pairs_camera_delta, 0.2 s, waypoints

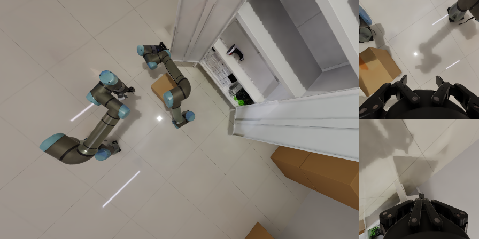R -122 -705 1015, 64 -46 61, -8 -84 -54, 0. L -437 -221 833, -19 0 98, -97 16 -19, 88. Camera 1301, 19 0 -98

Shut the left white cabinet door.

R: position x=+15 y=-4 z=+4 rotation rx=-0.4 ry=+0.8 rz=+0.0 grip=+1 | L: position x=+0 y=+0 z=+0
